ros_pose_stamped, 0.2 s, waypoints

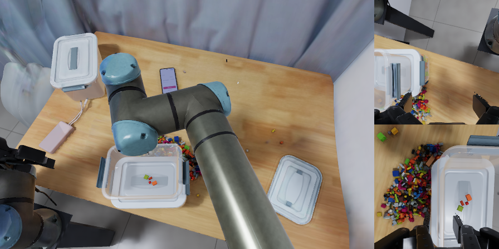R 328 22 262, -8 -3 -100, -95 -29 9, 36. L 175 260 303, 11 -38 -92, -26 88 -39, 88. Camera 100 -175 897, 46 13 -88, 27 -96 0
right_pose: {position: {x: 0.3278, y: 0.0220, z: 0.2620}, orientation: {x: 0.802, y: -0.596, z: -0.026, w: 0.036}}
right_gripper: {position: 0.0359}
left_pose: {position: {x: 0.1754, y: 0.2599, z: 0.3030}, orientation: {x: -0.140, y: 0.970, z: -0.199, w: 0.027}}
left_gripper: {position: 0.0876}

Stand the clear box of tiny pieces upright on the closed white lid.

right_pose: {position: {x: 0.3355, y: 0.0134, z: 0.3070}, orientation: {x: 0.802, y: -0.596, z: -0.026, w: 0.036}}
right_gripper: {position: 0.0394}
left_pose: {position: {x: 0.1754, y: 0.2600, z: 0.3031}, orientation: {x: -0.140, y: 0.969, z: -0.200, w: 0.027}}
